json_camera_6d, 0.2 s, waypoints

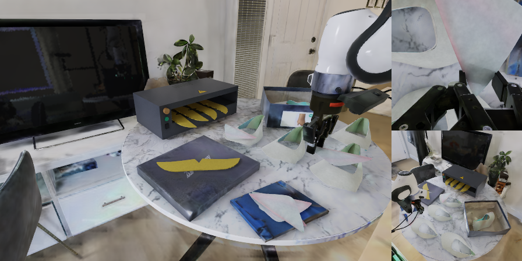R 348 49 614, 3 90 43, -83 27 -50, 39. Camera 445, -2 -89 -45
{"arm": {"position": [0.348, 0.049, 0.614], "rotation": [0.563, 0.341, -0.753, -0.826, 0.267, -0.497], "gripper": 0.039}}

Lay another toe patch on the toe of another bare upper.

{"arm": {"position": [0.368, 0.055, 0.641], "rotation": [0.383, 0.409, -0.828, -0.924, 0.187, -0.335], "gripper": 0.018}}
